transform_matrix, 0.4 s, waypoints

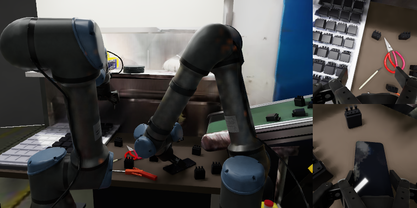R 417 -108 12, 51 -50 -70, -70 -71 0, 71. L 454 265 265, 39 8 -92, 23 -97 1, 87. Camera -664 -136 572, 96 12 -23, 13 -99 0
right matrix: 0.500 -0.699 0.511 0.417 -0.487 -0.715 -0.502 -0.108 0.716 0.002 -0.698 0.012; gripper: 0.071
left matrix: 0.891 0.234 0.388 0.454 0.219 -0.972 0.083 0.265 0.397 0.011 -0.918 0.265; gripper: 0.087

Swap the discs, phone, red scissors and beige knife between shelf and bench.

right matrix: 0.499 -0.695 0.517 0.417 -0.487 -0.719 -0.496 -0.108 0.717 -0.005 -0.698 0.074; gripper: 0.030
left matrix: 0.891 0.234 0.390 0.454 0.219 -0.972 0.083 0.265 0.398 0.011 -0.917 0.265; gripper: 0.088
